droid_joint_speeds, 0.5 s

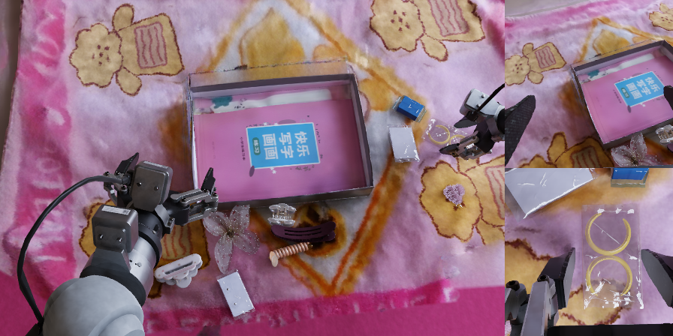R joints 7 50 -83 50 57 -10 -38, 588 -263 15, 21 37 -91, 87 -50 0, 60. L joints 87 -42 -22 -136 -52 32 -30, 429 207 262, 82 -16 -55, -19 -98 0, 100. Camera 94 94 1064, 38 1 -93, 2 -100 0

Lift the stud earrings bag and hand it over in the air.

[0.15, -0.13, 0.00, 0.21, -0.04, -0.07, -0.05, 0.34, 0.18, 0.76, -0.07, 0.35, 0.11, -0.57, 0.97, 0.10]
